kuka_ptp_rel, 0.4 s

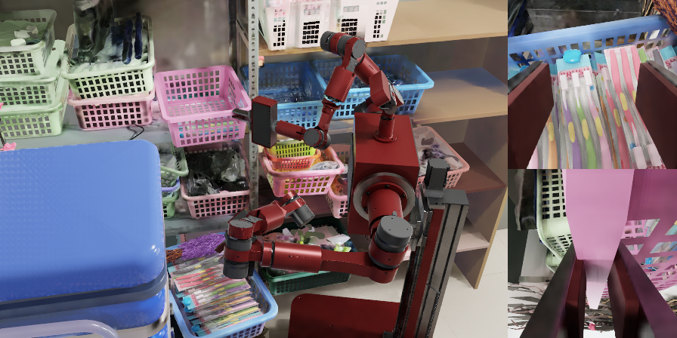R joints 51 118 130 99 71 -85 55, 484 -114 1123, 91 -42 0, -1 0 -100, 11. L joints -8 82 22 -125 -53 107 -142, 481 228 797, 70 29 -65, 40 -92 3, 43. Camera 191 1491 2012, 12 -82 -56, -99 -14 0

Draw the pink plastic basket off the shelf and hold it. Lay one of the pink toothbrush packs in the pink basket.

R: GRIP(0.0)
L: PTP_REL {A1 6.28, A2 6.72, A3 1.98, A4 10.63, A5 -3.39, A6 1.71, A7 -5.88}
L: GRIP(70.2)
